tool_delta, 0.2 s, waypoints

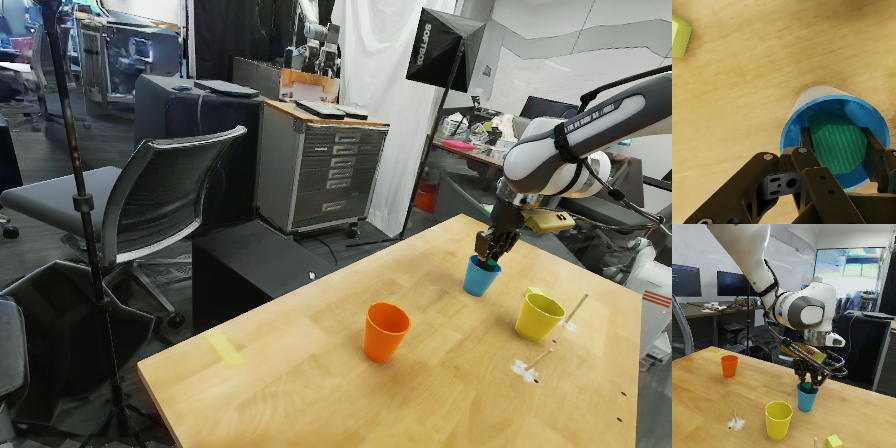R 443 367 669, 1 100 0, -88 0 -47, 38. Camera 452, 8 44 89, 98 -19 0

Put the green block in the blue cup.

R499500499499500500468
